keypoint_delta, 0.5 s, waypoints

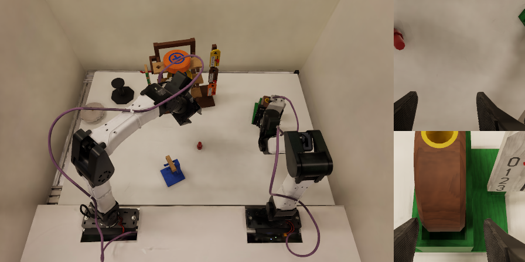R 319 884 601, 24 32 91, 97 -1 -25, 50. L -5 747 505, 28 84 46, 75 -49 44, 47. Camera 964, 1 86 50, 100 -1 0

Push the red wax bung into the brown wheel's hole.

R493487471489494503499496504 L599601447393529509393483496
